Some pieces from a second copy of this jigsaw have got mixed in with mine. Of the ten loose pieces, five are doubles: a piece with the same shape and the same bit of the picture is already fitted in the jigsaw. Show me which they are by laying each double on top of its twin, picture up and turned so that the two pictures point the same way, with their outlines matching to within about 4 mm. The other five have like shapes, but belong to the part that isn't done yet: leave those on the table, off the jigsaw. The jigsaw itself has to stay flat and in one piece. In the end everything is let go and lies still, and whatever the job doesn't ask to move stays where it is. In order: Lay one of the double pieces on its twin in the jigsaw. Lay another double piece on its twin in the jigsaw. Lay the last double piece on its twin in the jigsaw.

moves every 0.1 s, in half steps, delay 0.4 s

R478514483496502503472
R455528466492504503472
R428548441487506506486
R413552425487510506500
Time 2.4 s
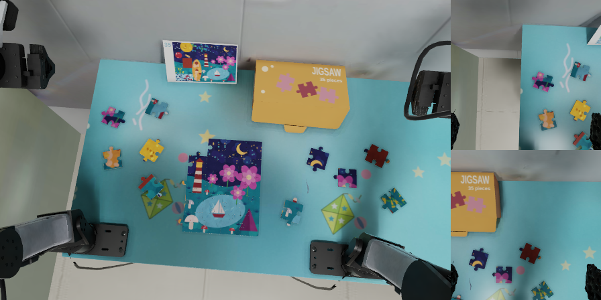C574 R589641315503588547600500492094 L413642330505590544600498493094

R406566414485516506500
R403580408481520509500
R403596408479526509500
R407606410479530507500
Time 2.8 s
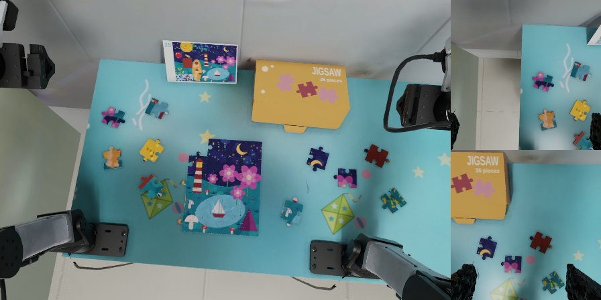C574 R581648310501591541600502494067 L413642330505590544600498493094

R410614417479534507500
R415618425481538507500
R423622436483540508500
R426622443485540508500
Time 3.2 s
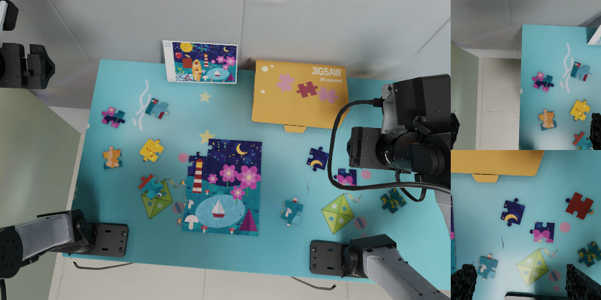C574 R561662294497596528600504494067 L413642330505590544600498493094

R438618460485538510500
R443614469485532510500
R455600482487528512500
R464588487489520512500
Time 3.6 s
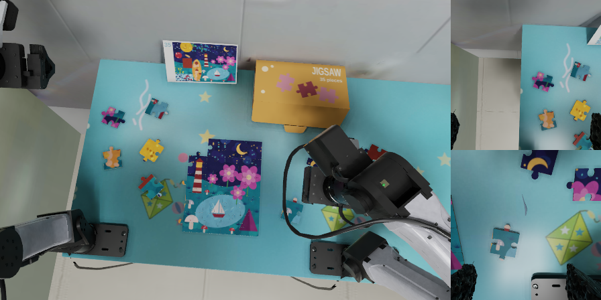C574 R548681281499599515599503489067 L413642330505590544600498493094

R473558496493514511500
R481536496495508509500
R485514496497504506500
R493508493
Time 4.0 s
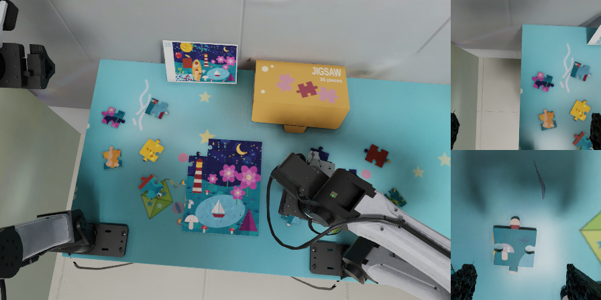C574 R540703274500600507596502474067 L413642330505590544600498493094

R500506488
R506506485494500499500
R508506483494500497500
R508506483494500497500
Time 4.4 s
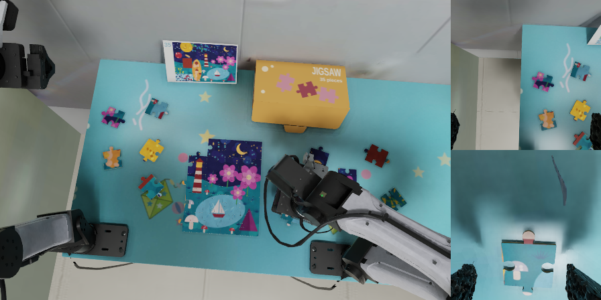C574 R537708275496600507595506470067 L413642330505590544600498493094

R508504483494500497500
R508504483494500497500
R508504483494498497500
R508504483494498497500
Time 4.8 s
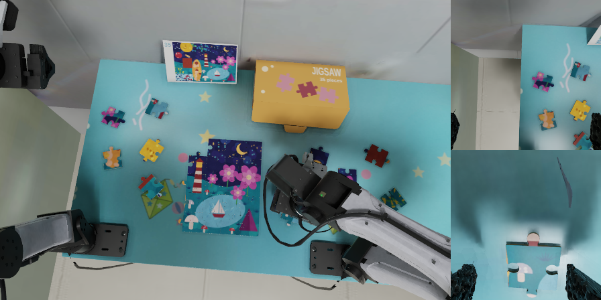C574 R537708276495600508595507469067 L413642330505590544600498493094

R508504483494498497500
R508504483494498497500
R508504483494498497500
R508504485494500497500
R508502487494500497500
R507502489
R509502491
R509502491
R509502491
R509502491
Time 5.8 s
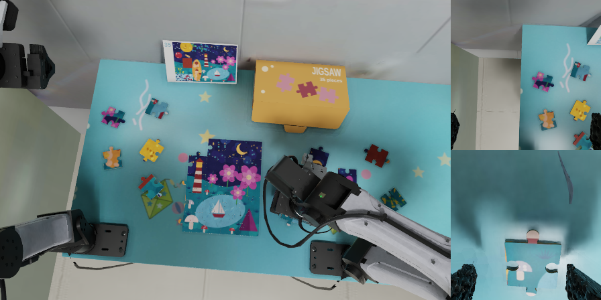C574 R536709275495600507595507470067 L413642330505590544600498493094

R509502491
R509502491
R509502491
R507502493
R505502495
R503500496
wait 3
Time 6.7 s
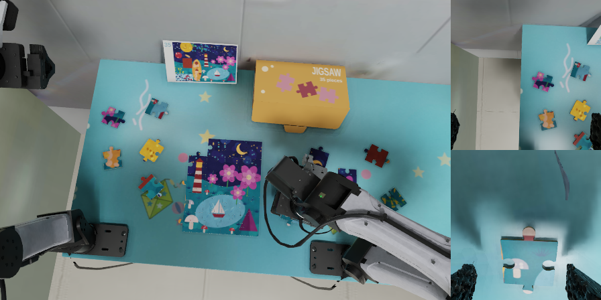C574 R537709274495600505595506469067 L413642330505590544600498493094

hold
R496504499
R492506497500498500500
R496512497497498496500
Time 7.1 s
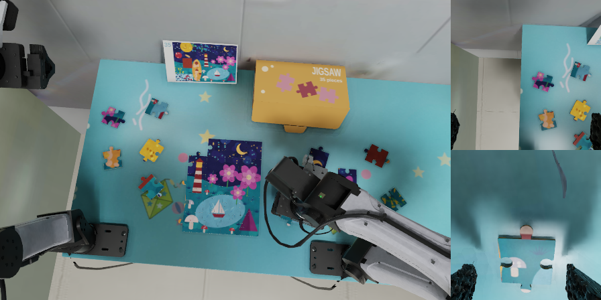C574 R537709274496600505595505469067 L413642330505590544600498493094

R500514498495498495500
R502516500495500495500
R502514500495500495500
R502514500495500495500
R502514500495500495500
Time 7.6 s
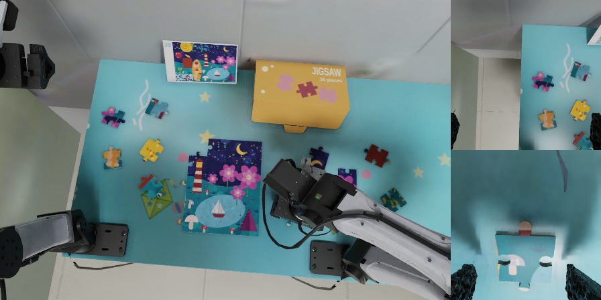C574 R537710273498600503595503470067 L413642330505590544600498493094

R502514500495500495500
R502514500495500495500
R500500500500500500500
R500500500
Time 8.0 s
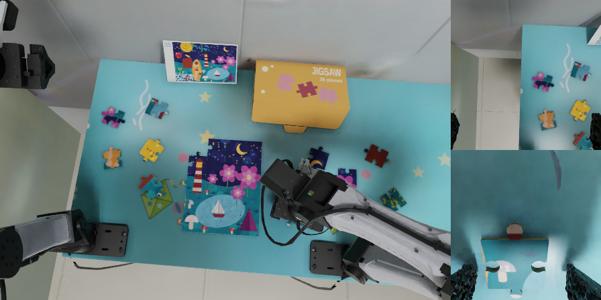C574 R538712272502600499595498470067 L413642330505590544600498493094

R502500500
R502498500
R502496500
R502494500
R504494499
R502484500
R502472500
R499464504505500505500
R489460512512500515500
R482468519514500516500
R479482521512500515500
R481494521510500511500
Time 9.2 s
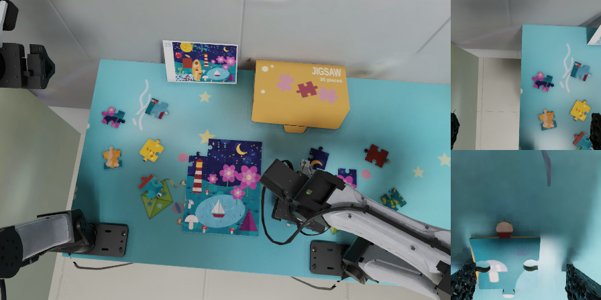C574 R540712271505600497595494470066 L413642330505590544600498493094

R481496521509500509500
R481498521509500509500
R482496519507500509500
R482496517507500509500
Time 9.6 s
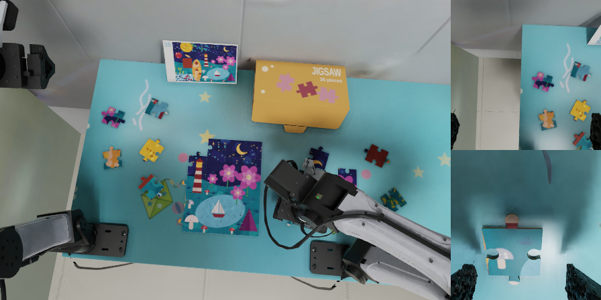C574 R539709271500600501595500470066 L413642330505590544600498493094

R484496516507500507500
R484496516507500507500
R484498516507500507500
R484496516507500507500
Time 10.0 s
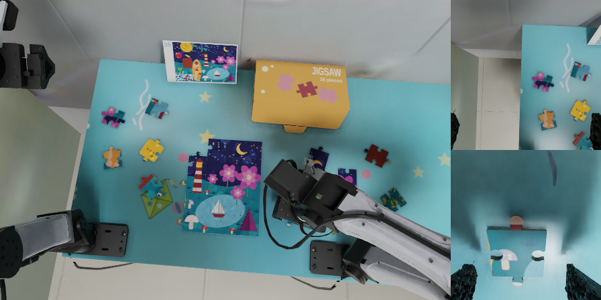C574 R538709272499600501595501470066 L413642330505590544600498493094

R486498516507500507500
R486498516507500507500
R486496516507500507500
R486496516507500507500
R486496516507500507500
R486498514505500507500
R486498514505500507500
R488498514505500505500
R489498512505500505500
R489498512505500505500
R489498512505500505500
R491498511505500505500
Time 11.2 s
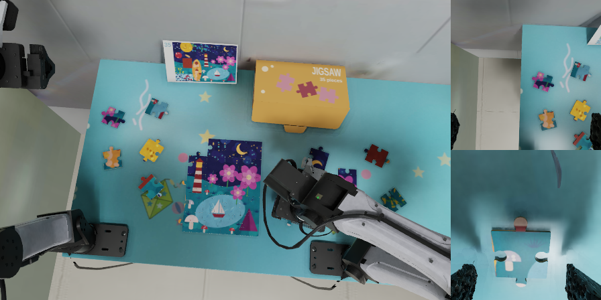C574 R538709272498600502595502470066 L413642330505590544600498493094

R491498511505500505500
R491498511504500503500
R491498511504500503500
R491498511504500503500
R491498509505500505500
R491498509505500505500
R491498509
R493498507
R495498507
R495498507
R491500511
R486500516505500505500
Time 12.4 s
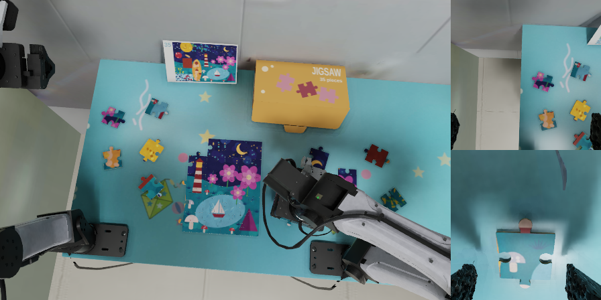C574 R537709273497600503595504470066 L413642330505590544600498493094

R482502519505498507500
R482502519505498507500
R488506514503498504500
R493510509500498500500
R497512504497498496500
R499514504497498496500
R500514502497498494500
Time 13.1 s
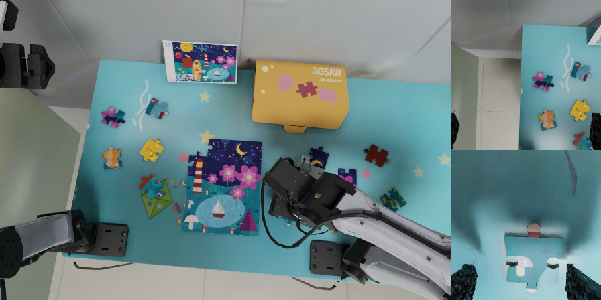C574 R536709274496600504595505471066 L413642330505590544600498493094

R501512504497498496500
R502514502495498495500
R502514502495498495500
R504514499495498495500
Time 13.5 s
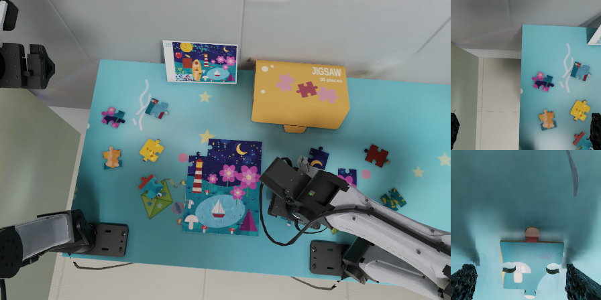C574 R536712273499600502596502470066 L413642330505590544600498493094

R500500500500500500500
hold
R502500500
R502498500
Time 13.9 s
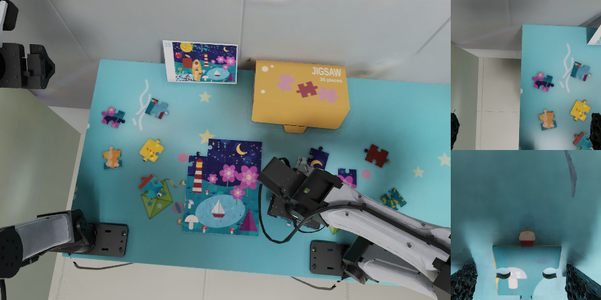C574 R537713273502600500596498471066 L413642330505590544600498493094

R504496499
R504494499
R504494499
R504494499500500500469
R504494499500500500469
R504494499500500500485
R504494499500500500493
R504494499500500500493
R504494499500500500493
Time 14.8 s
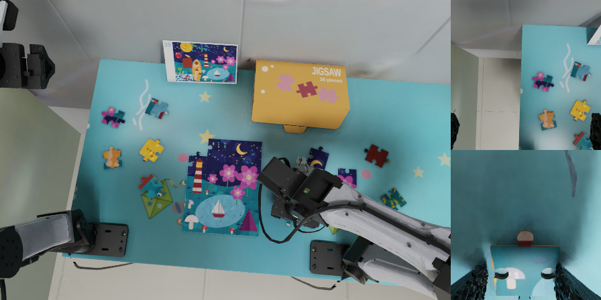C574 R537713273502600500596498471047 L413642330505590544600498493094

R504496499
R502496498
hold
hold
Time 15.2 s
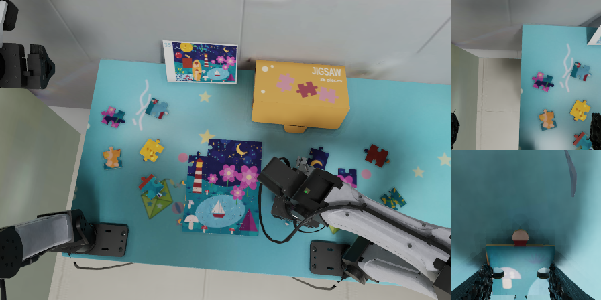C574 R537713273501600500596499470043 L413642330505590544600498493094

hold
hold
hold
hold
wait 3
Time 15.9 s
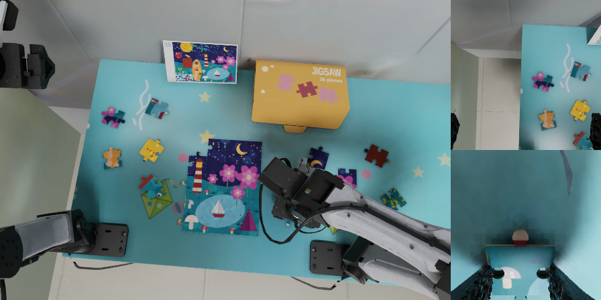C574 R537712273502600499596498471043 L413642330505590544600498493094

R498472502 L513530504493486493473
R496444503 L525560507486470488473
R465434507500496500490 L538602511477450481485
R437440509498492498490 L541618517475432477500
R396462508495486495490 L537636521475414477500
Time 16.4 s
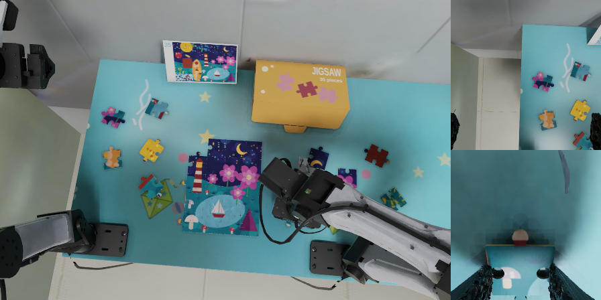C574 R537712272502600499596498471043 L413643330505590544600498494088

R370478507495486493490 L536648527473402477500
R344488513497486494490 L532660530471396482500
R333494516500486498490 L528664531474392485500
R335508518500488498490 L522654527477394491500
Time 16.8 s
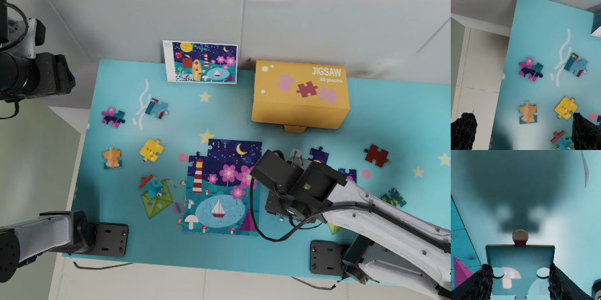C574 R532702275499600502596502473043 L419657329506595531599491510069

R345522515497488496490 L517644524479400495500
R382544510497488494490 L511618523484414498500
R414560504497490492490 L506602515488426502500
R459556497497494492490 L501568510494450503500
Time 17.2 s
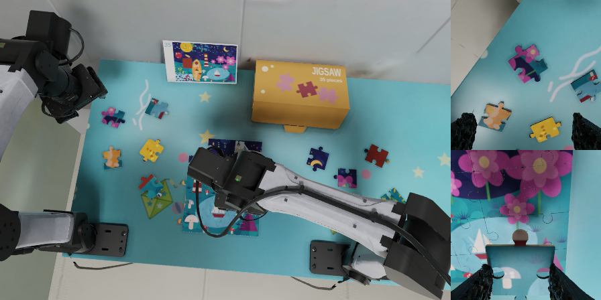C574 R506698278500600501599500485043 L425684330504599512583490555069

R479546497497496494490 L499544504499472504500
R490530497 L498522500499486504500
R488524500 L497514496497494504500
R490524499 L497514490495496505500
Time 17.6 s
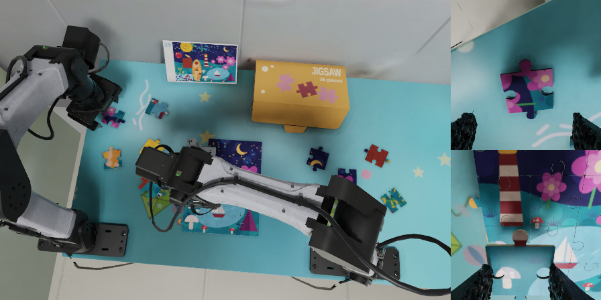C574 R483703281500600500600500492043 L428706333503600501548498588069

R490524499 L496512488495498505500
R490524499 L496512486495500505500
R490524499 L496512484493500505500
R490524499 L496512484493500505500
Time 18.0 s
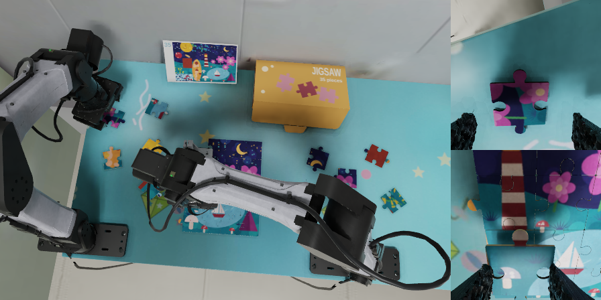C574 R483704280502600500600498493043 L428709335503600503540496591069

R488522500 L496512484493500505500
R490514499 L496512484493500505500
R492506499 L496512484493500505500
R492500499 L496512484493502505500
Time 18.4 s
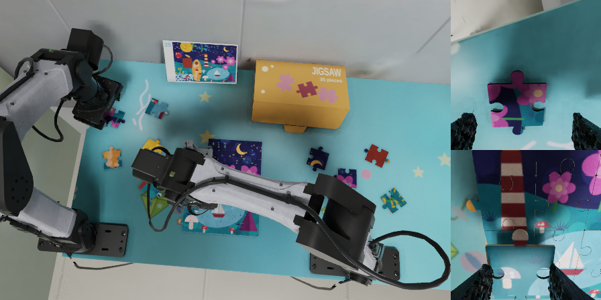C574 R483705280502600500600498493043 L428709335503600504540495592069

R494500499 L496510484493502505500
R496500499 L496508486494500503500
R496502501 L496506488
R496500501 L496504488
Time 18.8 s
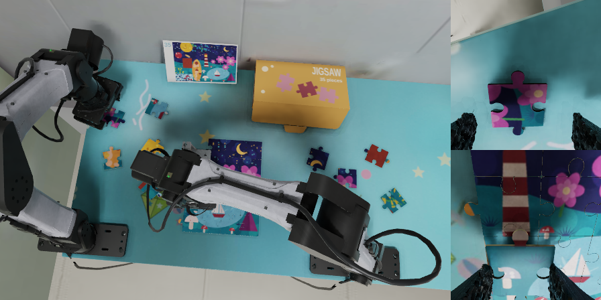C574 R482707280503600499600497493043 L428709335503600503539496592069

R496500501 L497504490
R496502501 L499504492
R496500501 L499504492
R496500501 L497504492
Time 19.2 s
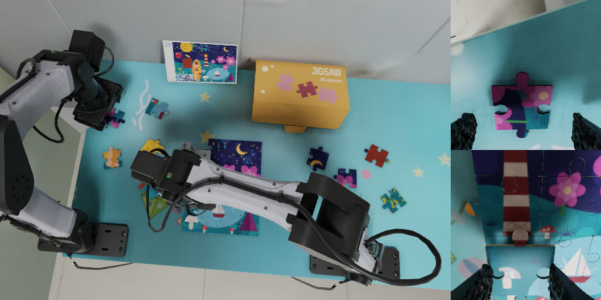C574 R482707280503600499600497494043 L428710335502600502540497592069

R496500501 L497504492
R496500501 L499504492
R496500501 L499504492
R496500501 L497504492
L497504492
L499504492
L499504492
L497504492
L499506492
L501510494494502503500
L501516492492502503500
L499520490490502503500
L497516492492502503500
L497516492492502503500
L497516492492502503500
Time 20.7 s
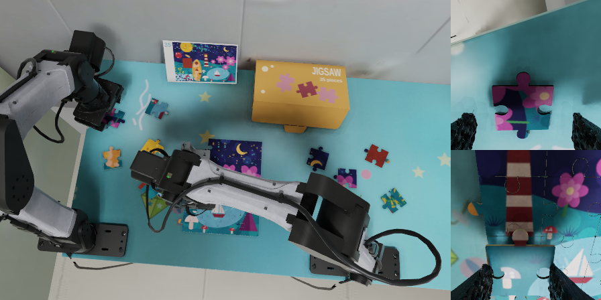C574 R481707280502600500600498494043 L428711334502600501540498592069

L497516492492502503500
L497516490492502503500
L500500500500500500500
hold
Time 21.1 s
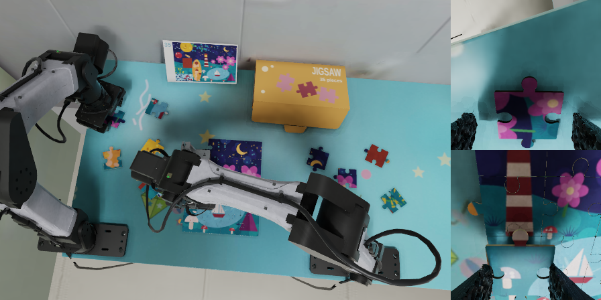C574 R481707280502600500600498494043 L428713333501600498540501592069

L500498500
L500496500
L500494498
L500492498
L500490498
L500490498
L500490498
R496506497 L500490498500500500468
R493512493 L500490498500500500468
R491516491 L500490498500500500483
R493512493502500502490 L500490498500500500493
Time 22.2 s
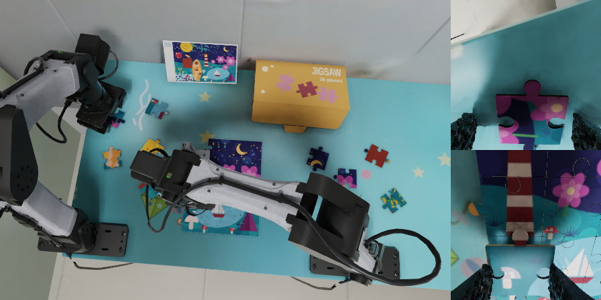C574 R481707280502600500600498494043 L428714333501600496540503592069

R496512497 L500490498500500500493
R500514500 L500490498500500500493
R506520499 L500490498
R510524499 L500492500
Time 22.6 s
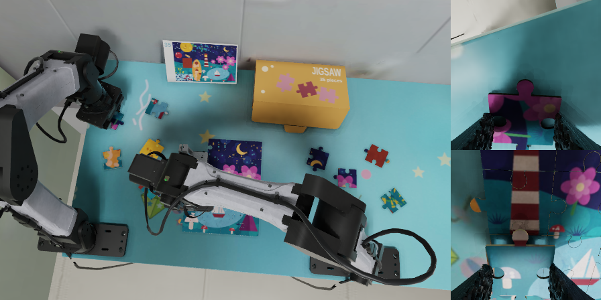C574 R480709279502600500600498495043 L428714333501600497540503592044

R514524498497504494490 L500494500
R518522496497504494490 L500496502
R518518496497504494490 L500498502
R518514498499504494490 L503498504
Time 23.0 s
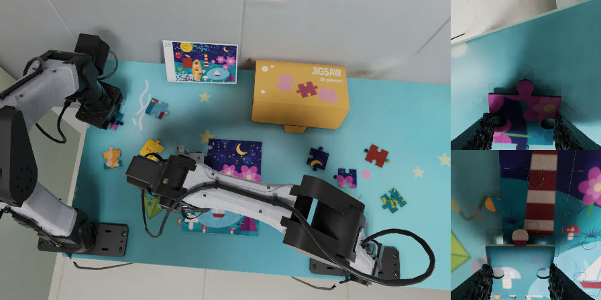C574 R478709279499600501600501496043 L428714332501600496540503592044

R518514498499504494490 L503498504
R518514496499502494490 L501498504
R518514496499504494490 L501498504
R518514496497504494490 L501498504
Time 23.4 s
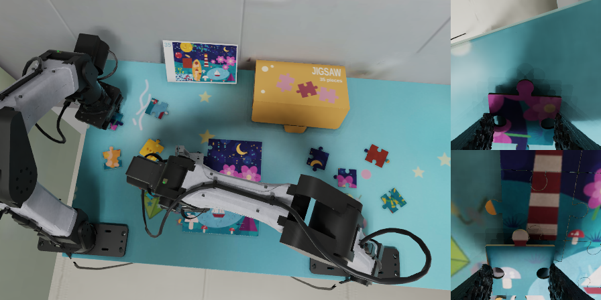C574 R478710280499600501600501496043 L428713332501600496540503592044

R518514496497504494490 L501498504
R518514496497504494490 L501498504
R518514496499502494490 L501498504
R518514498499504494490
R516512498
R514510498
R514510498
R514510498
R512508498
R506504499
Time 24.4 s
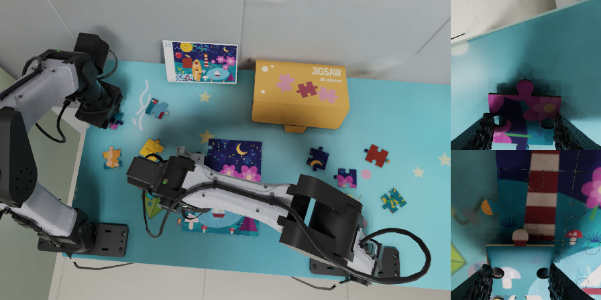C574 R478711279500600501600500496043 L428713333501600496540503592044

hold
hold
hold
R502500500500500500515 L500474500
